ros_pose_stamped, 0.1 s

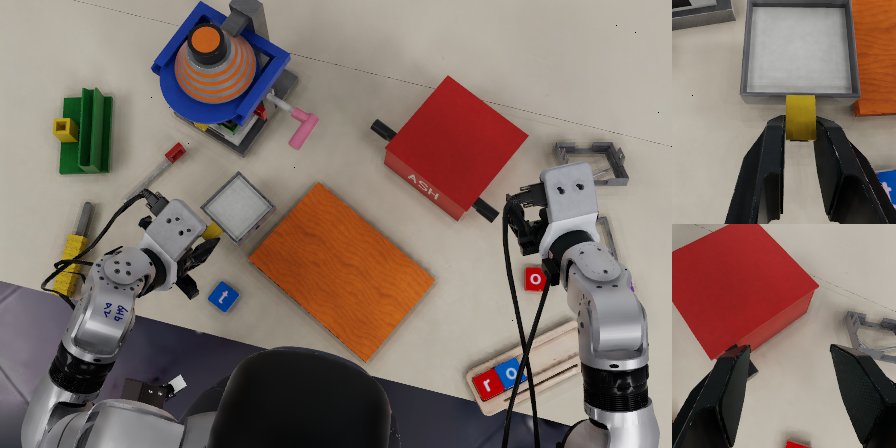R 353 -207 121, 70 31 -65, 42 -91 2, 50. L 239 172 40, 60 -38 -70, -53 -85 0, 16. Camera 85 -28 911, 23 5 -97, 21 -98 0
right_pose: {position: {x: 0.3530, y: -0.2070, z: 0.1212}, orientation: {x: -0.885, y: -0.201, z: -0.412, w: 0.083}}
right_gripper: {position: 0.0500}
left_pose: {position: {x: 0.2389, y: 0.1723, z: 0.0401}, orientation: {x: 0.886, y: -0.255, z: 0.372, w: 0.109}}
left_gripper: {position: 0.0157}

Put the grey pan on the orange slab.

right_pose: {position: {x: 0.3396, y: -0.2107, z: 0.1177}, orientation: {x: -0.873, y: -0.265, z: -0.399, w: 0.094}}
right_gripper: {position: 0.0524}
left_pose: {position: {x: 0.2335, y: 0.1305, z: 0.0411}, orientation: {x: 0.891, y: -0.246, z: 0.368, w: 0.102}}
left_gripper: {position: 0.0001}
